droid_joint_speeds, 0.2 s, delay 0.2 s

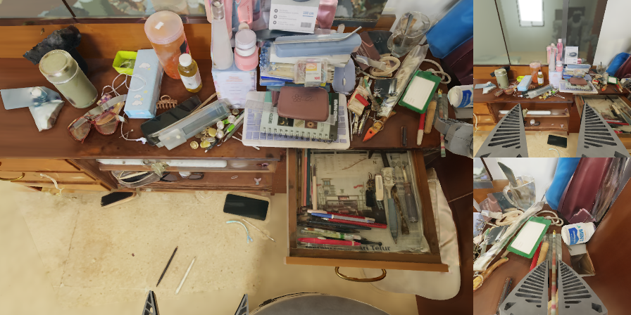R joints -21 18 16 -79 -29 -61 6, 735 -245 87, 66 -10 -74, -15 -99 0, 16. L joints 128 -4 -8 -164 -6 17 -5, 338 266 269, 93 2 -37, 2 -100 1, 119. Camera 370 192 717, 38 7 -92, 5 -100 -5

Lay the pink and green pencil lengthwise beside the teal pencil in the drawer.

[0.00, 0.00, 0.00, 0.00, 0.01, -0.01, -0.01, 0.85, 0.00, 0.00, 0.00, 0.00, 0.00, 0.00, 0.00, 0.01]
